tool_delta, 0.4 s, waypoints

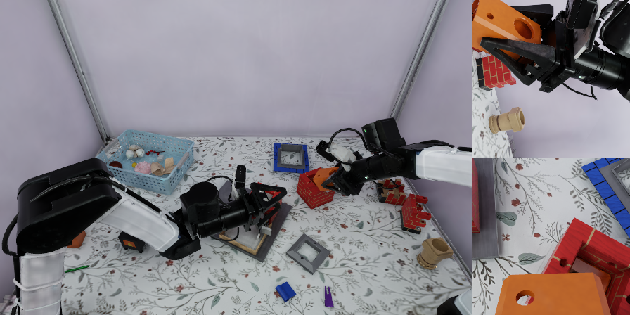R 256 536 548, -47 73 49, 58 -17 80, 48. L 93 487 429, 94 -4 34, 6 -97 -25, 72. Camera 678, 0 64 77, 100 1 0

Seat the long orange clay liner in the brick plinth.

R580473482503551494487 L500500500500500500501
